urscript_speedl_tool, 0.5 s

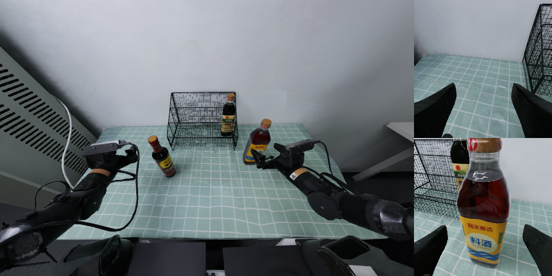R 226 374 285, -28 28 92, 96 1 28, 100. L -332 350 275, -17 32 93, 98 0 18, 69. Camera 530, -2 73 69, 100 2 0

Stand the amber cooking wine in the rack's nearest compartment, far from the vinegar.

speedl(in_tool([-0.004, 0.001, 0.073, 0.00, 0.00, 0.00]), a=5) # right
rq_move(0) # right
speedl(in_tool([0.000, 0.000, 0.000, 0.00, 0.00, 0.00]), a=5) # left
rq_move(77) # left
